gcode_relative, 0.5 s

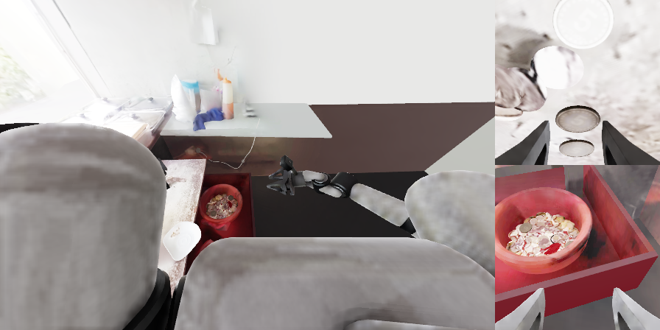R 435 -39 36, 22 87 -44, 97 -25 -1, 45. L 463 451 13, 21 21 -95, -70 71 0, 35. Base. Camera 64 58 513, 70 0 -71, 0 -100 0

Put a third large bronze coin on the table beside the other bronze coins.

T1 G91 G1 X0.0 Y0.0 Z0.0 A0.0 B0.0 C0.0 S46.2
T2 G91 G1 X3.4 Y-3.7 Z38.3 A-4.7 B-0.7 C9.1 S34.5
